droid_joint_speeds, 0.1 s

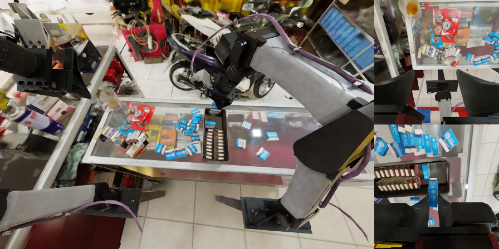R joints 27 120 118 -77 -16 -53, 368 -98 145, 2 33 -94, 99 -13 -2, 15. L joints 11 85 109 -87 6 10, 274 353 300, 47 -2 -88, -1 -100 1, 87. Camera 53 5 550, 47 5 -88, 6 -100 -2

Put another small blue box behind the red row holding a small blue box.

[0.00, -0.03, -0.42, 0.30, 0.02, 0.02, 1.00, 0.00, 0.00, 0.00, 0.00, 0.00, 0.00, 0.00]
